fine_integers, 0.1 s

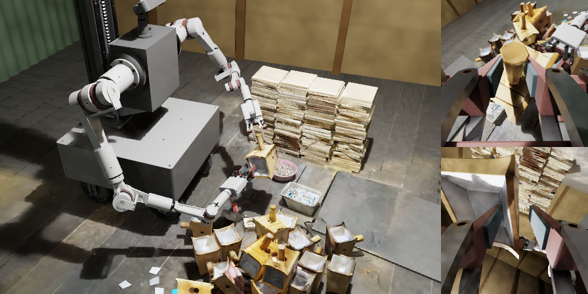R 476 -1 265, 21 98 6, -92 22 -33, 37. L 495 77 368, 51 -71 -49, -86 -44 -25, 27. Camera 873 -1470 1412, -28 77 -56, 94 34 0
47560,-62,26451,-11701,10409,8153,3653,49515,7717,36803,20018,-14326,13609,2690

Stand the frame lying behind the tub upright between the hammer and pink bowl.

47620,-27,26473,-11792,10373,8107,3258,49564,7923,36691,20033,-14301,13573,33
